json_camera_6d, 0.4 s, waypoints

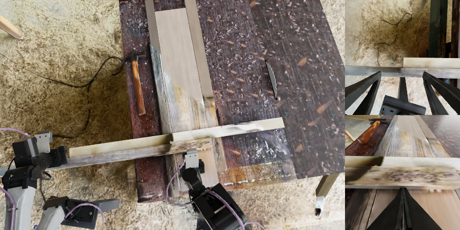R 69 169 1108, -13 -67 73, 99 -17 2, 0. L -454 143 981, -5 -16 99, 99 -15 3, 80. Camera 1137, -1 -28 -96
{"right": {"position": [0.069, 0.169, 1.108], "rotation": [-0.108, -0.726, -0.679, 0.986, -0.165, 0.020], "gripper": 0.000}, "left": {"position": [-0.454, 0.143, 0.981], "rotation": [-0.139, -0.977, -0.164, 0.989, -0.146, 0.030], "gripper": 0.080}}

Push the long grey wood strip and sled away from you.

{"right": {"position": [0.061, 0.118, 1.114], "rotation": [-0.087, -0.705, -0.704, 0.987, -0.156, 0.034], "gripper": 0.000}, "left": {"position": [-0.454, 0.144, 0.982], "rotation": [-0.140, -0.976, -0.169, 0.989, -0.148, 0.031], "gripper": 0.080}}
